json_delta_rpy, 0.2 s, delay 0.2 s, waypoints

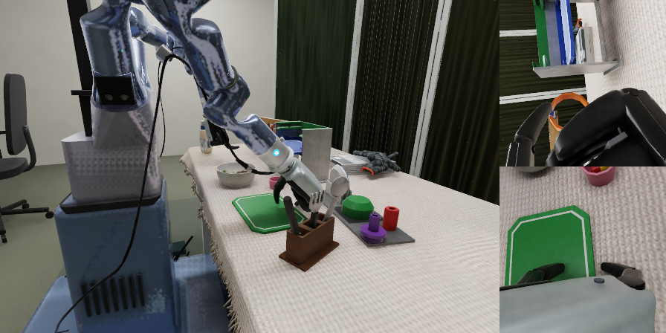R 364 -220 16, -20 55 -81, 97 -2 -26, 44, tips -11 65 133, -10 130 139, -16 85 83, -34 84 78, -53 89 76. L 342 197 107, 90 -40 -19, -16 11 -98, 62, tips 20 55 129, 23 135 137, 23 85 77, 39 86 69, 57 92 62. Camera 102 -782 286, 27 92 -28, 96 -28 0

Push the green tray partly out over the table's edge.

{"right": {"position": {"x": -31.6, "y": -1.2, "z": 0.0}, "rotation": {"roll": -0.5, "pitch": -0.2, "yaw": -0.4}, "grip": 0.46, "thumb": {"thumb_x": -0.1, "thumb_y": 1.1, "thumb_z": -0.2}, "index": {"index_x": 0.0, "index_y": -1.1, "index_z": -0.2}, "middle": {"middle_x": 0.0, "middle_y": 0.0, "middle_z": 0.1}, "ring": {"ring_x": 0.0, "ring_y": 0.0, "ring_z": 0.1}}, "left": {"position": {"x": 0.5, "y": -0.4, "z": 0.2}, "rotation": {"roll": -0.3, "pitch": 0.0, "yaw": 0.5}, "grip": 0.66, "thumb": {"thumb_x": 0.0, "thumb_y": 0.2, "thumb_z": 0.0}, "index": {"index_x": 0.0, "index_y": -0.2, "index_z": 0.0}}}
